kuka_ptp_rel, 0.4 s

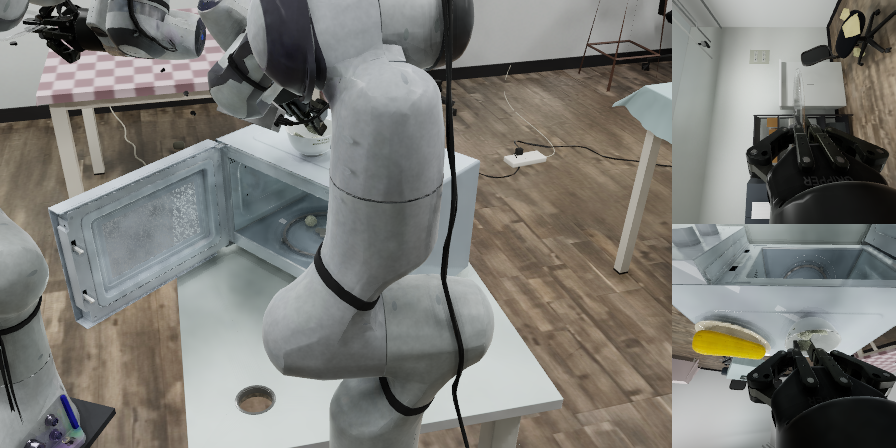R joints 23 -2 11 -123 -44 131 84, 549 -11 322, 53 -27 -80, 42 91 -3, 19. L joints -28 -5 25 -126 88 86 147, 497 525 478, -2 100 -1, 0 -1 -100, 9. Camera -612 -411 852, 82 25 -52, 30 -95 0

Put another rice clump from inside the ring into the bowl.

R: PTP_REL {A1 -0.20, A2 0.76, A3 -0.09, A4 -0.55, A5 -1.10, A6 1.06, A7 1.14}
R: GRIP(0.0)
L: GRIP(0.0)
